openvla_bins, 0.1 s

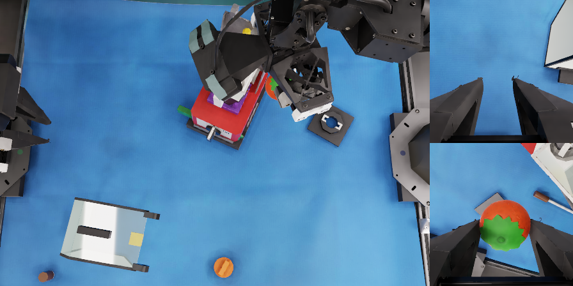R 96 -85 542, 2 25 97, -34 -91 24, 39. L -264 -19 580, 49 20 85, 1 97 -23, 24. Camera 790, 1 -22 -97

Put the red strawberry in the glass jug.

124 124 130 128 128 129 0 128 128 128 128 128 128 95
